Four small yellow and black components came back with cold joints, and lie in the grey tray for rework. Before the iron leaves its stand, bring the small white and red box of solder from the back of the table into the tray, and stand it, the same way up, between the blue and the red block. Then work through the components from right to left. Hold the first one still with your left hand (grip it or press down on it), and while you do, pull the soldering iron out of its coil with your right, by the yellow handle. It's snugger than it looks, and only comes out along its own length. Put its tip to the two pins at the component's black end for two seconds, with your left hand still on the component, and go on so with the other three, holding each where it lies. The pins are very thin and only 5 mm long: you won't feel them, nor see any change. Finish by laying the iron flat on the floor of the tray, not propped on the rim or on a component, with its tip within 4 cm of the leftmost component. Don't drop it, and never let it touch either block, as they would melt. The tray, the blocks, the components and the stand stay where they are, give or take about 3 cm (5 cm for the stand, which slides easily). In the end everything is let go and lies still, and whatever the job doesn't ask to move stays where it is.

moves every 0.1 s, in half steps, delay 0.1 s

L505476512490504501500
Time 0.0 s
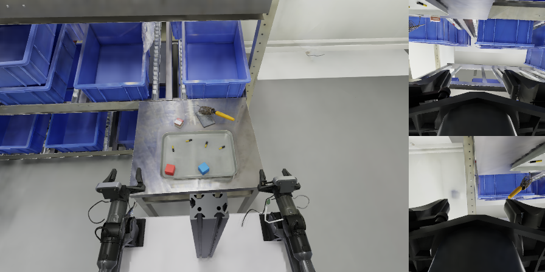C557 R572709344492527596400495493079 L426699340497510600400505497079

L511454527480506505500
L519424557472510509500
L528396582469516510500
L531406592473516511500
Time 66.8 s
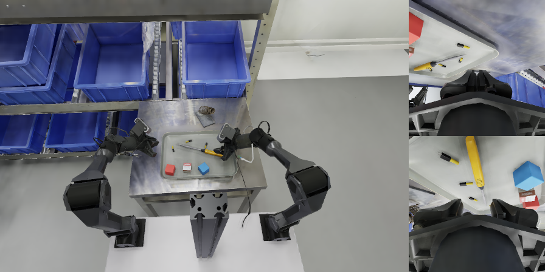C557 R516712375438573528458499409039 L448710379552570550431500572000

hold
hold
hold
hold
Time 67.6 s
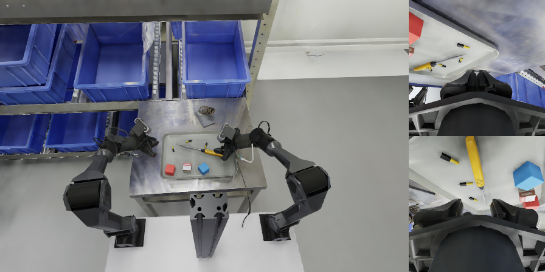C557 R516712375438573528458499409039 L448710379552570550431500572000

done
